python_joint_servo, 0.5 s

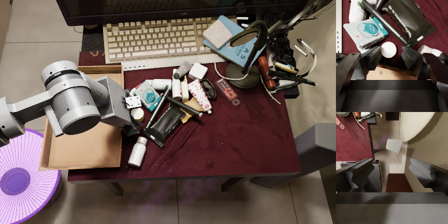R joints 130 -50 -83 -100 52 139 28, 398 -484 273, 1 -2 -100, 1 -100 2, 74. L joints 47 86 -36 -69 -37 67 14, 495 110 35, 18 -28 -94, -97 -20 -13, 46. Camera 193 61 756, 40 -5 -92, -5 -100 4
right.servo_j([2.272, -0.880, -1.450, -1.748, 0.910, 2.422, 0.483])
right.gripper.move(0.074)
left.servo_j([0.816, 1.493, -0.629, -1.204, -0.642, 1.172, 0.251])
left.gripper.move(0.046)

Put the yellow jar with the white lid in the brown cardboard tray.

left.servo_j([0.626, 1.596, -0.593, -0.872, -0.875, 1.266, 0.519])
left.gripper.move(0.047)
